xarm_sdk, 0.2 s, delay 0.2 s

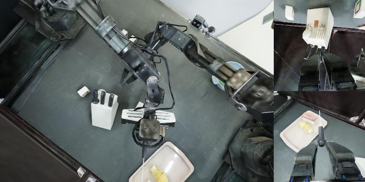R 199 90 157, 71 43 -56, 51 -86 0, 13. L 91 -80 137, 91 -11 -41, 4 98 -17, 0. Camera 159 27 763, -12 -8 -99, -58 81 0
right.set_servo_cartesian([199.4, 89.9, 157.1, 179.6, -56.2, 31.3])
right.set_gripper_position(176)
left.set_servo_cartesian([90.6, -80.0, 137.5, -157.3, 63.9, -161.9])
left.set_gripper_position(0)

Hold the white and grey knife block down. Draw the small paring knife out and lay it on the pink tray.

right.set_servo_cartesian([196.6, 138.2, 133.2, 181.1, -61.1, 36.5])
right.set_gripper_position(0)
left.set_servo_cartesian([33.6, -65.1, 156.9, -153.8, 62.7, -159.7])
